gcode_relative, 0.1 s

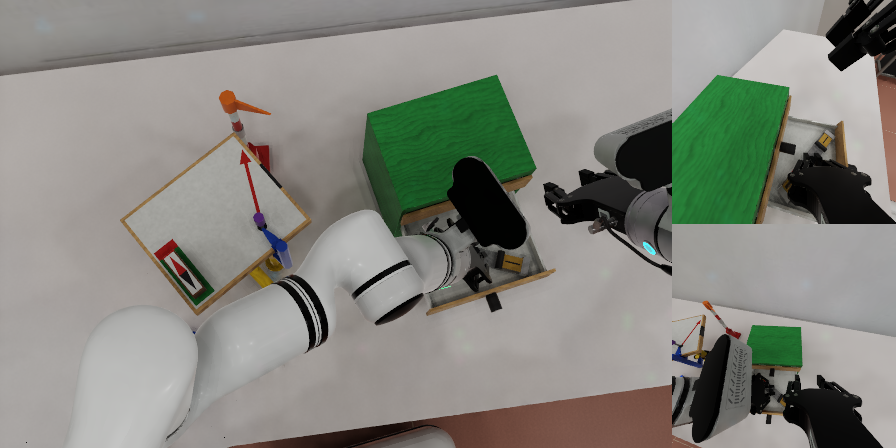R 340 -287 232, 52 7 -85, 13 -99 0, 35. L 319 -200 91, 16 -48 -86, -95 -31 -1, 12. Camera 171 13 935, 25 -6 -97, -23 -97 0

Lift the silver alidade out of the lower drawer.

T1 G91 G1 X-0.3 Y2.2 Z-0.3 A1.1 B0.9 C1.8 S35.9
T2 G91 G1 X0.1 Y-0.2 Z4.6 A0.0 B0.0 C0.0 S0.0
